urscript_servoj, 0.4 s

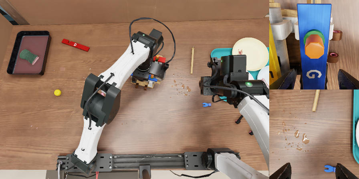R joints 1 73 54 -46 -1 0, 299 -247 158, 42 1 -91, 2 -100 0, 52. L joints -32 133 118 -76 -1 74, 377 13 88, -2 2 -100, -96 28 3, 51. Camera 63 38 795, 33 2 -95, -2 -100 -3
servoj([0.0089, 1.2750, 0.9456, -0.8089, -0.0155, -0.0061]) # right
rq_move(113) # right
servoj([-0.5627, 2.3234, 2.0533, -1.3300, -0.0146, 1.2873]) # left
rq_move(117) # left

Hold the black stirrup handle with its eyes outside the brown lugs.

rq_move(114) # right
servoj([-0.5756, 2.2676, 2.0896, -1.3952, -0.0175, 1.2744]) # left
rq_move(114) # left
